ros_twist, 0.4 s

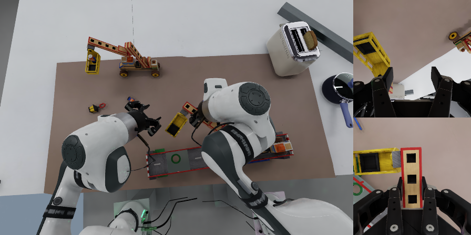R 488 48 298, 17 21 -96, 74 -68 -2, 32. L 492 219 315, 45 -38 -81, 76 64 12, 64. Camera 324 140 934, 23 -2 -97, -5 -100 1

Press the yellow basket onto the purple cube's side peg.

right_twist: {linear: {x: -0.039, y: 0.023, z: -0.012}, angular: {x: -0.10, y: 0.08, z: 0.17}}
right_gripper: {position: 0.000}
left_twist: {linear: {x: 0.030, y: 0.104, z: -0.047}, angular: {x: 0.28, y: 0.17, z: -0.08}}
left_gripper: {position: 0.064}
